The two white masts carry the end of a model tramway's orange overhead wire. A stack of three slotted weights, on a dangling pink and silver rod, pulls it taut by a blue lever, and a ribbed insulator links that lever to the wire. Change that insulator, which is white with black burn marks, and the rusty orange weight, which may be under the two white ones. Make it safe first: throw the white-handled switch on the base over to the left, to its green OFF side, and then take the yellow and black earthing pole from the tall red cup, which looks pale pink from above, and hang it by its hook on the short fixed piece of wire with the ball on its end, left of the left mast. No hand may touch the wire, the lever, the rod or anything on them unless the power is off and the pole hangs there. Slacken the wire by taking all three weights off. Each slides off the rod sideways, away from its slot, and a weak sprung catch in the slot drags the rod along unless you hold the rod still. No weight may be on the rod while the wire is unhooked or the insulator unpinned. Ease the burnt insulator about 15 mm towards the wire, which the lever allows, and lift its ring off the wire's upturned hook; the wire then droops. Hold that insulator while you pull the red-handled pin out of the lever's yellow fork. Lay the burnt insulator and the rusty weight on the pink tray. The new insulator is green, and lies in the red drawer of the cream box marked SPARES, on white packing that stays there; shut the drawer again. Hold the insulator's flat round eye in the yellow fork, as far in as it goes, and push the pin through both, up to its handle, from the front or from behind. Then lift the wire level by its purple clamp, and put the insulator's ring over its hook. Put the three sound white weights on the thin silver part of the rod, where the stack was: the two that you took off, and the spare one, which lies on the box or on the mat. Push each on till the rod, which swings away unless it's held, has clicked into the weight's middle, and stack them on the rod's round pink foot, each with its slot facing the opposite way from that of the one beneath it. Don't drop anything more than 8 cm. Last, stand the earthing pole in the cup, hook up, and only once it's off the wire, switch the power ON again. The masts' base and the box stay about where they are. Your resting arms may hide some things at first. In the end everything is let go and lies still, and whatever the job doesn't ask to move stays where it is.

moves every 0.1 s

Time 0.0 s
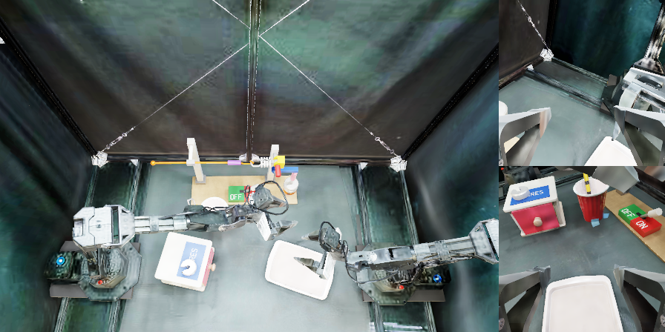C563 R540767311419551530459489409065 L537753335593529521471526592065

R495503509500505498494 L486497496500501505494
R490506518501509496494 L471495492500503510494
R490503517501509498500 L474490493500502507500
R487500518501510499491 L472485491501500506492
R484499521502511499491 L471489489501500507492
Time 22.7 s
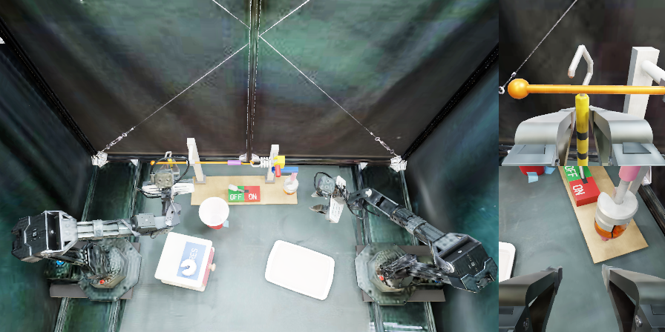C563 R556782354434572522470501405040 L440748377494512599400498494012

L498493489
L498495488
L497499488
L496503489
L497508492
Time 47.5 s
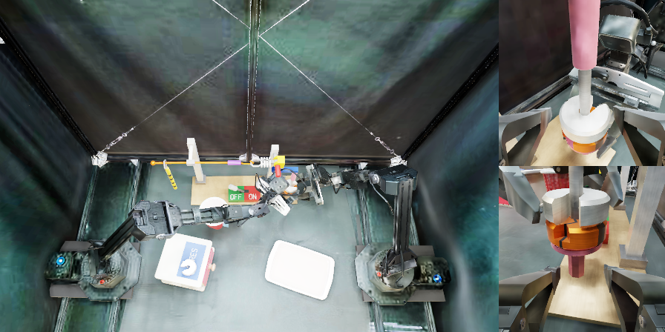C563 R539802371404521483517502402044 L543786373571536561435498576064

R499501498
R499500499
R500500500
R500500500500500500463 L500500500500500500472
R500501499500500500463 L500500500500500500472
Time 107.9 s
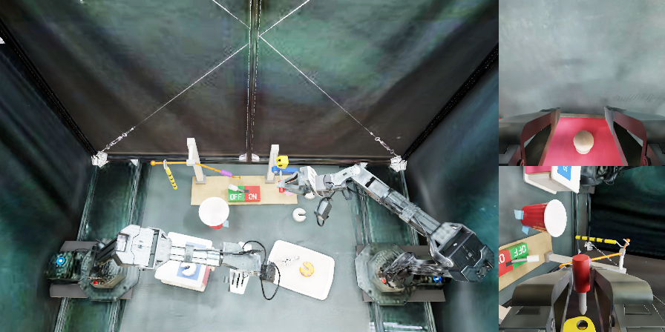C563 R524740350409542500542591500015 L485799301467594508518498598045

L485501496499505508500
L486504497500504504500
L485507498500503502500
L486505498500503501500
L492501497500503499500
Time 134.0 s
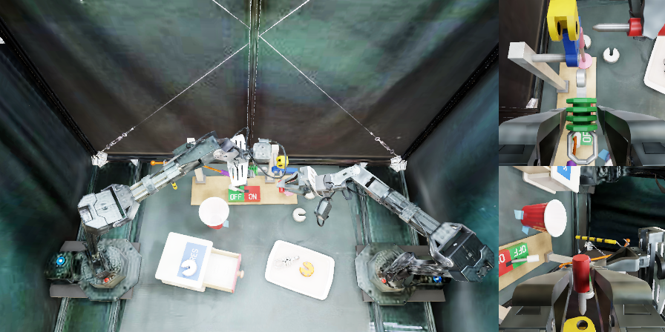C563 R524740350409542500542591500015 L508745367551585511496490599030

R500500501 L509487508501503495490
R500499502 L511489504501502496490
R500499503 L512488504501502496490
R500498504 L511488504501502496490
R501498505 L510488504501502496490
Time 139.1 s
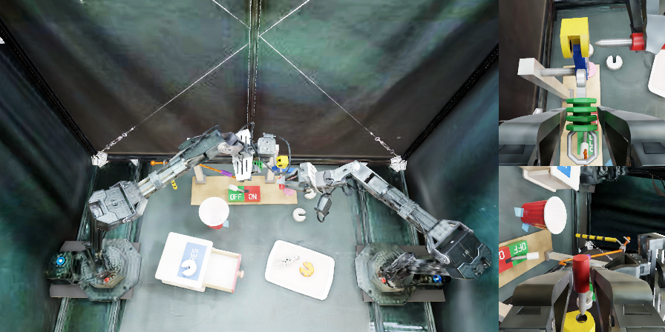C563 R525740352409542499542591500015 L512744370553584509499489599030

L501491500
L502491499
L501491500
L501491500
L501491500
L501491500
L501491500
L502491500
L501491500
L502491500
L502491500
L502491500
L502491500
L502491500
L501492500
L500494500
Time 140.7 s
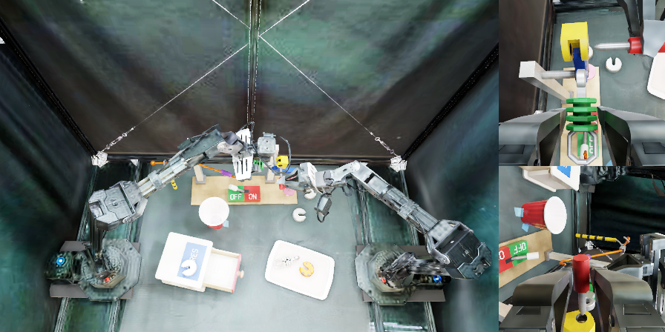C563 R525740352409542499542591500015 L512743370554584509500489599030

L500496501
L500496500
L500496500
L500496500
L500496500
L500496500
L500496500
L500496500
L500496500
L500496500
L500496500
L500496500
L499498500
L499498500
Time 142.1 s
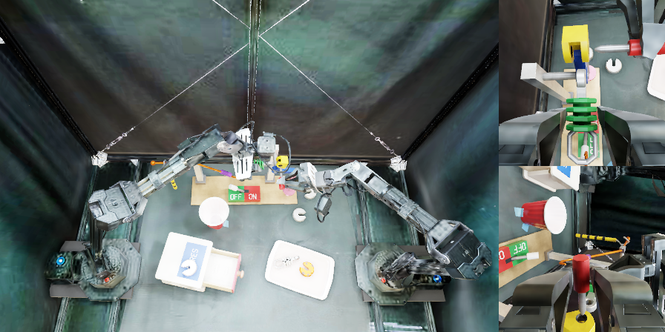C563 R525740352409542499542591500015 L513742370555583509500489599030

L499498500
L501497500
L503496501
L505498501
L505503501
L505508502
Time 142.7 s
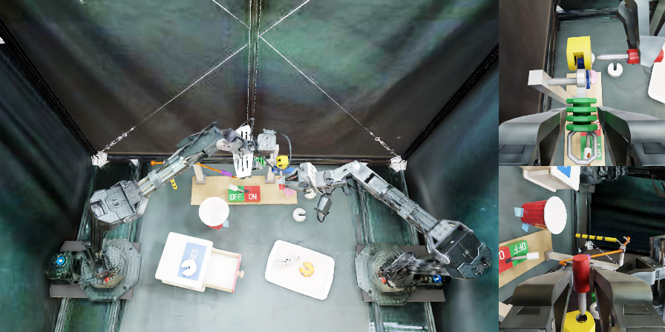C563 R525740352409542499542591500015 L514739371556582510500488599030

L505509502
L505509502
L504510503
L504509503
L503509503
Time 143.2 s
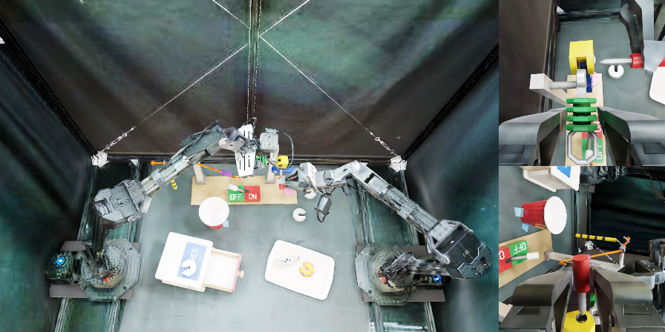C563 R525740352409542499542591500015 L515739371556582510500488599030

L502509503
L501509502
L501509501
L501509501
L501509501
L501509501
L501510501
L501509501
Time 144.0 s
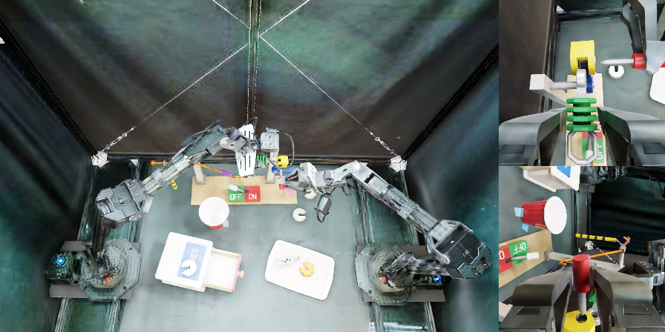C563 R525740352409542499542591500015 L515739372556582510500488599030

L501507501
L501505501
L500503501
L500503501
L500504501
L500504501
L500504501
L500503501
L500503501
L500502501
L500502501
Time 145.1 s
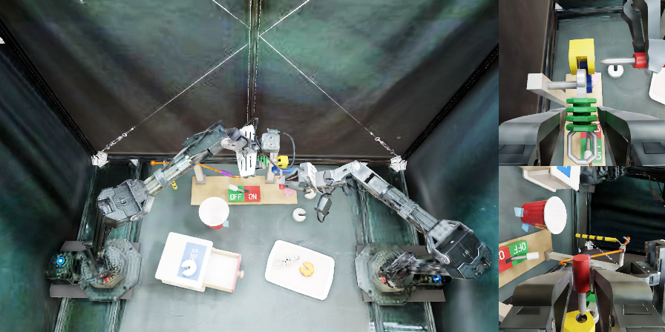C563 R525740352409542499542591500015 L516741372555583509500489599030

hold
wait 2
L503500500
L507500499
L508500499
L508500499
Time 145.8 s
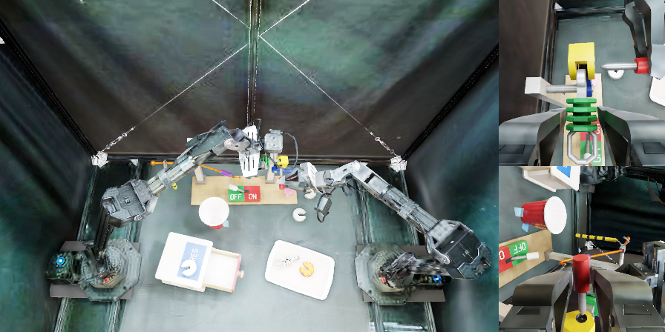C563 R525740352409542499542591500015 L518741372555583509500489599030

L506499499
L507498498
L507497498
L507498497
L504497497
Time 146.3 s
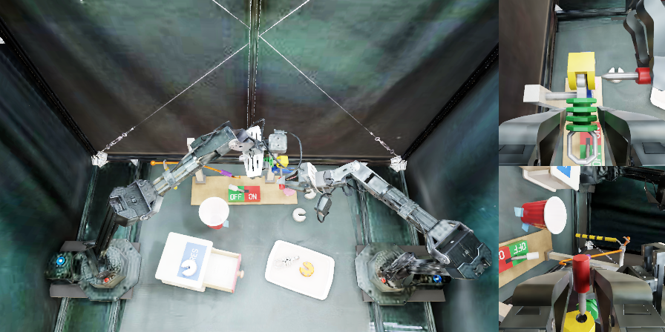C563 R525740352409542499542591500015 L520742372554583509499489599030

L502498498
L501498497
L501497498
L501497498
L501498498
L501497498
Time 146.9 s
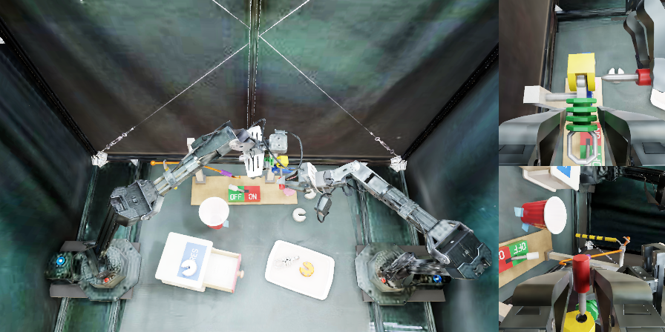C563 R525740352409542499542591500015 L520741372555583509499489599030

L500498498
L500497498
L501498498
L501498498
L500497498
L500497498
L500498498
L500498498
L500498498
L500498498
L501498498
L500498498
L500498498
L501497498
L500497498
L500498498
L500498498
L500498498
L501498498
L502498498
L502498498
L502498498
L502500498
L502499498
L502500498
L501499498
L501499498
L501499498
L501499498
L501499498
L501499498
hold
L502499500
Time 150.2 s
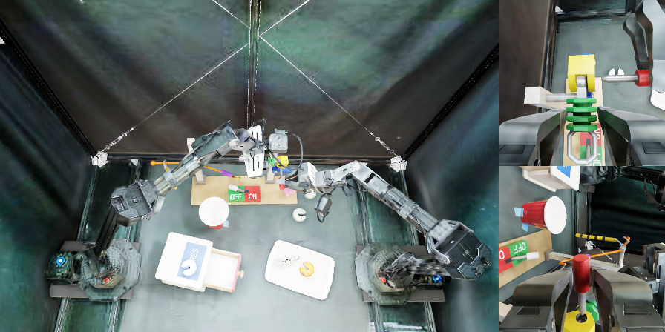C563 R525740352409542499542591500015 L521741372555583510499489599030

L503500500
L503500499
L502500500
L502500500
L502500500
L502500500
L502500500
L502500500
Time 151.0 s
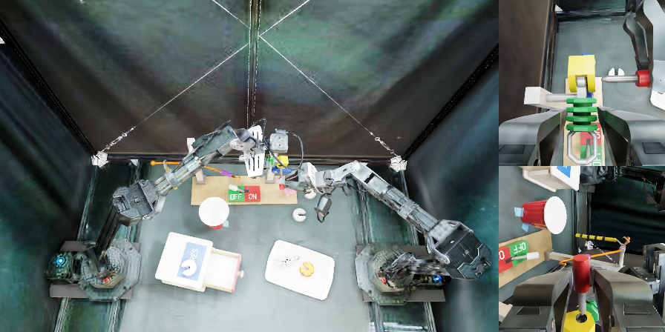C563 R525740352409542499542591500015 L521741372554584509500489599030

L502500500
R500500504 L501501499
R499501506500499500490 L500502499
R500500506 L500501498
R499499507
R499498508
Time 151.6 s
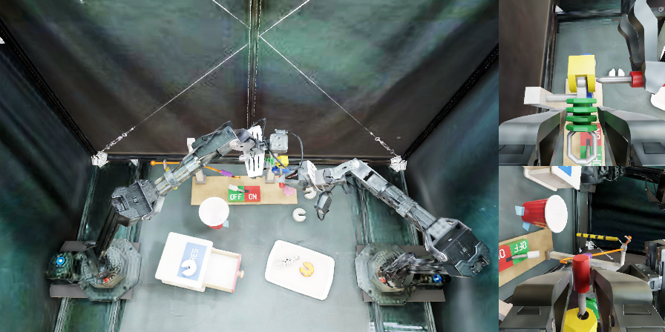C563 R525740354410543498543590500015 L521741372555583510499489599030

R499498507
R499498508500499501506
R499499509
R500499507
R500498505
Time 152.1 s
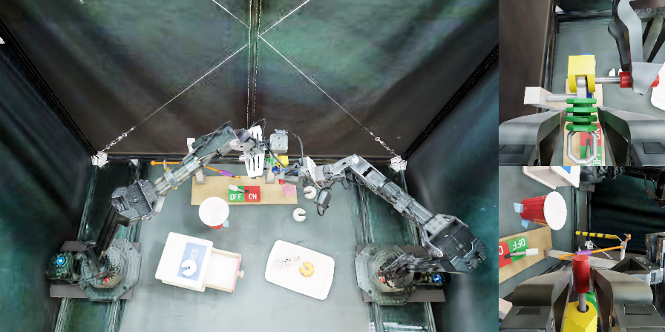C563 R525740356409542497542591500015 L521741372555583510499489599030

R500499503
R500499502
R499499502
R500498502
R500498502
R500499502
R500499502
R500499502
R500499502
hold
R500499502
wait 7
R500500503 L499500498
R500500506 L499500498
R500500508 L498499498
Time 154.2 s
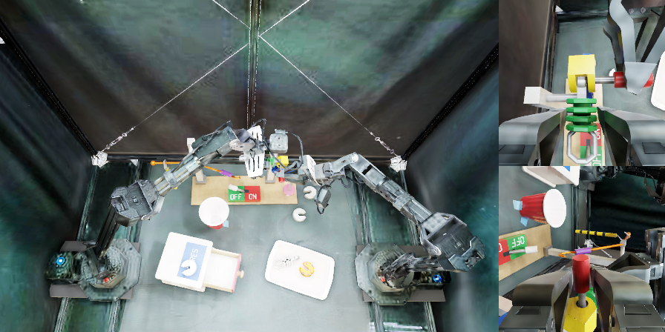C563 R525740358409542497542591501015 L521741372555583510499489599030

R501500509 L499500498
R501500509 L498499498
R501500509 L499500498
R500499506 L498500498
R501499506 L499499498
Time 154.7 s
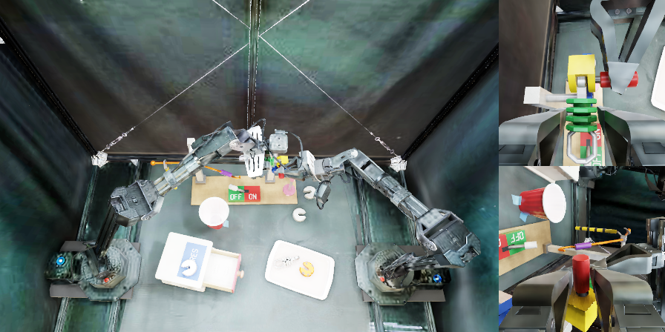C563 R525740361409542497542591501015 L521741372555583510499489599030

R501500507 L499499498
R501500505 L498499498
R501500503 L498499498
R501500502 L498499498
R501499502 L498499498
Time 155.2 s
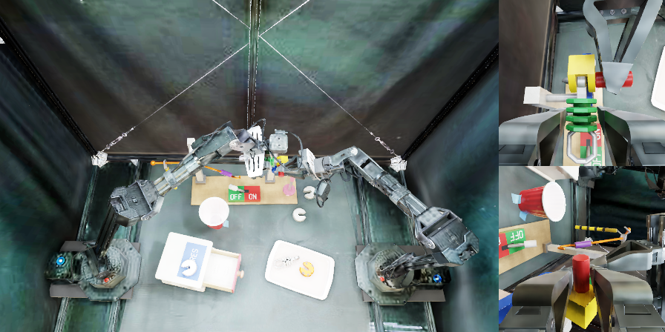C563 R525740362409542497542591500015 L521742372555583510499489599030

R501499502 L498499498
L499498498
L499498498
R501500502 L499498498
R501500502 L499498498
L499499498
L499498498
L499499498
L499499498
L499498498
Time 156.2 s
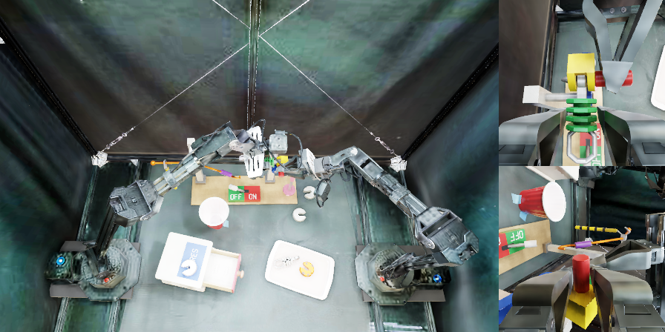C563 R525740362409542497542591500015 L521742372555583510499489599030

L499498498
L500497498
L499498498
L499498498
L499498498
L500497498
L499498498
L499498498
L499498498
L499498498
L500499498
L500499498
R500500501500500500518 L500497498
R500500501500500500518 L499498498
R499500498500500500512 L500497498
R496500495 L500498499
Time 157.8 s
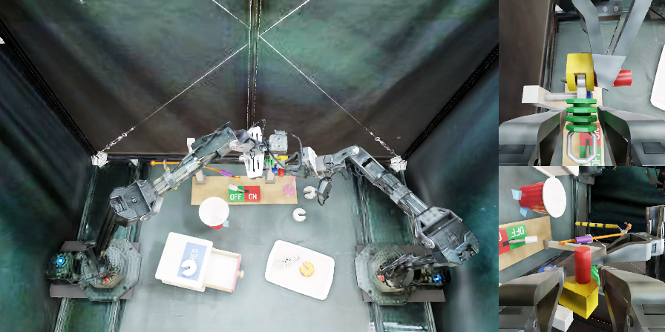C563 R526740364409542498542591500032 L521742371555583510499489599030

R496500494 L499497499
R496500494 L500498499
R496500494 L500498499
R496500494 L500497499
R496500494 L500497499
R501498494 L500497499
R506496494 L500497499
R509495494 L500498499
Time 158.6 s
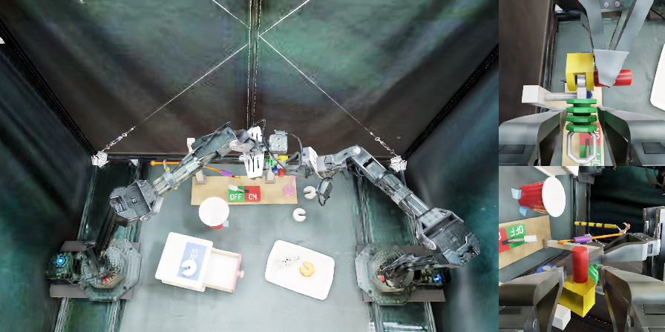C563 R527739364409542499542591501032 L520742371554583510499489599030

R507498495 L500498499
R506500495 L500498499
R506501494 L500498499
R508500494 L501497499
R509500494 L501498499
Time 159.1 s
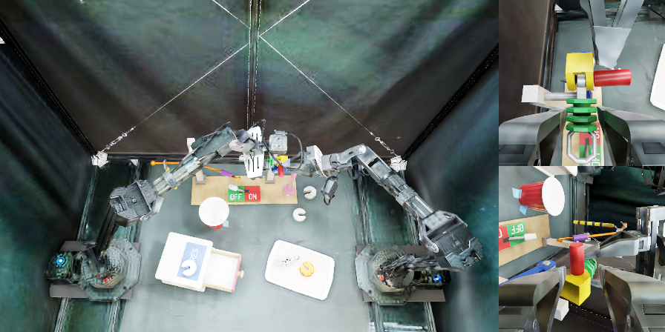C563 R530736364409541499541591502032 L520742371554583510499489599030

R508501494 L500498499
R505502495 L500498500
R502504495 L500498500
R501505495 L500498499
R500504495 L500498499
R500504495 L500498499
R500504495
R500504495
R500504495
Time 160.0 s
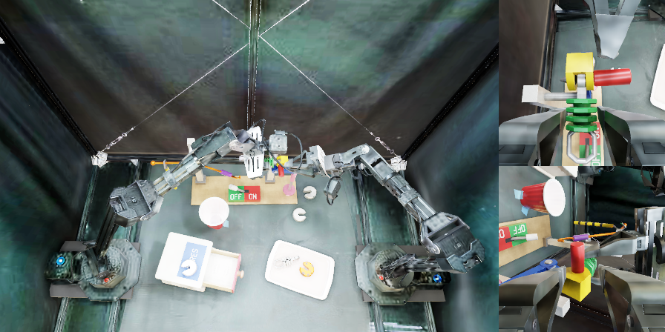C563 R531736363409542499542591501032 L520742371554583510499489599030

R500504495
R500503497
R500501498
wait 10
R504489492499501501500
R509479485498504503500
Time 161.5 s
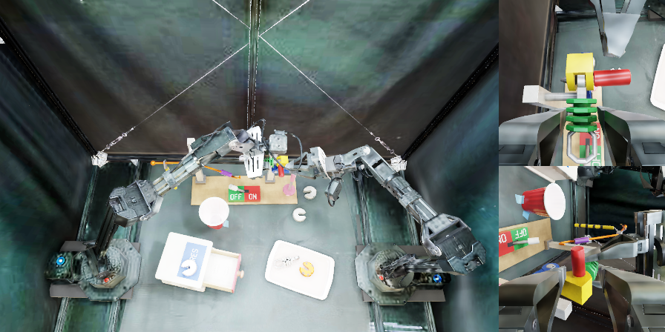C563 R532735361409541498541591499032 L520742371555583510499489599030

R497475481497507505500 L497500500
R483477481496509507500 L495499500500499499490
R470478480495509508500 L493499500
R477486485497506505500 L495500500
R478486486495507506495 L494500500
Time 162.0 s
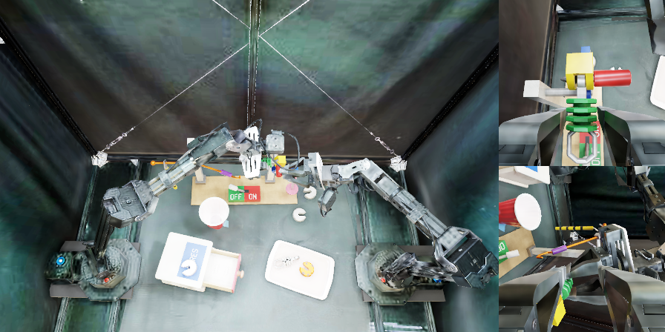C563 R525725353406533507532594488032 L518741371555583510498489599030

R476483486492510508495 L492500501
R477484485492509508500 L492499501
R476484484490509509500 L490501500
R475484485488511510500 L489501501
R474484484486512511500 L492501501
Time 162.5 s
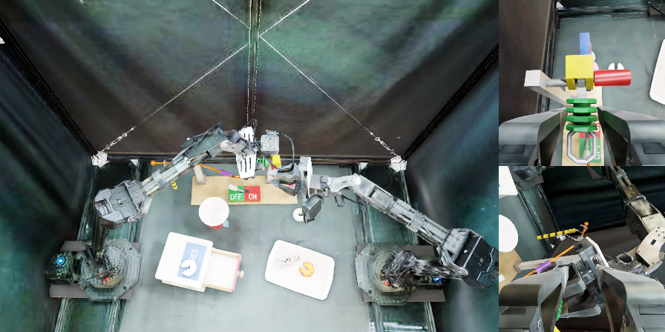C563 R514718347404523518516594469028 L515742371555583510498489599030

R474486484485512511500 L496501500
R476488487484512511494
R477490490484512510494
R477492491485512510495
R476491492486513511500
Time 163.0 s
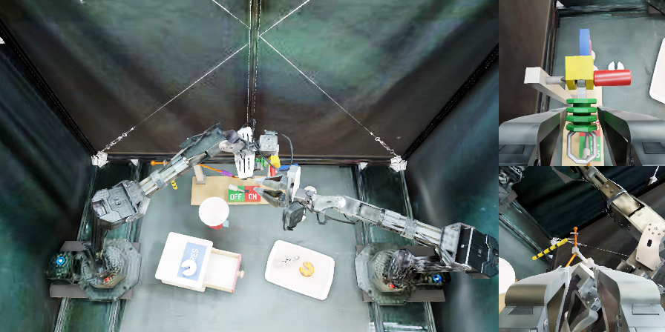C563 R504716341406515531495583444021 L514742371555583510498489599030

R476493494486513511500
R477495495485513511500
R478497497486514511495
R477499497487514511495
R476503498487514511495
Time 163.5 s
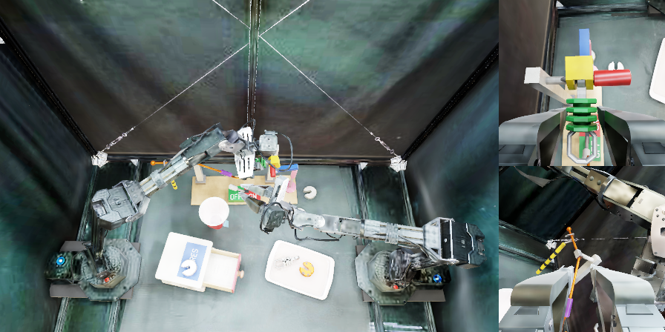C563 R495718339412511547470564429016 L514742371555583510498489599030

R477505499488514512500
R477507501489515513500
R477509502491516513500
R478512504493516513500
R480513506494517514500
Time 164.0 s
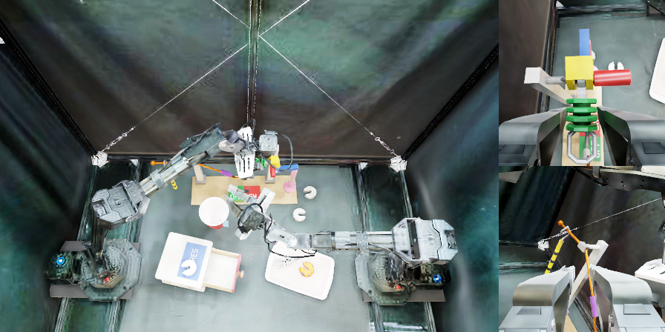C563 R485728341425508565443542429014 L514742371555583510498489599030

R481517508495517514495
R481520509496517515495
R484520513499516515500
R487522514500516515500
R491512511502512511500
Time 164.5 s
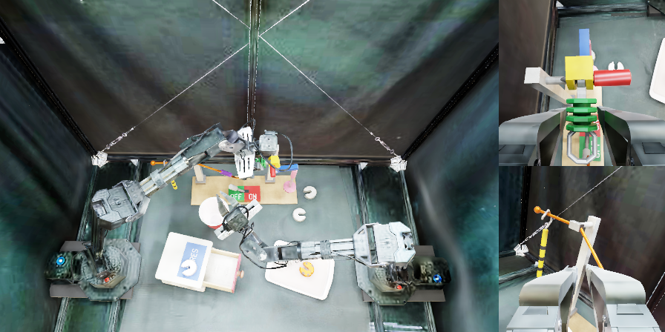C563 R479742347443502582420523445008 L514742371555583510498489599030

R493511512503511510500
R494514514503511511500
R495514514504510511500
R498515518505510511500
R501516523505511511500
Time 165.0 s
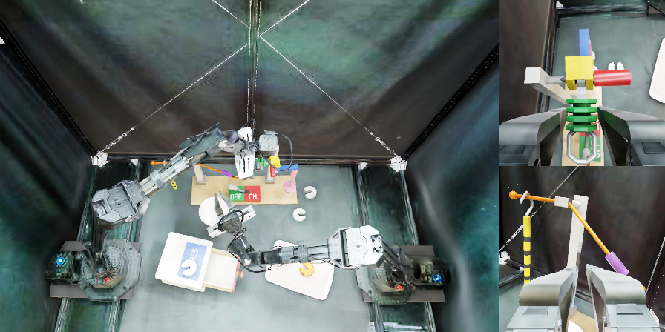C563 R478755352457495590410512458008 L514742371555583510498489599030

R503518527506512511500
R502507520505509508500
R502504522505507507493
R502503523505507508493
R502502523505506507500
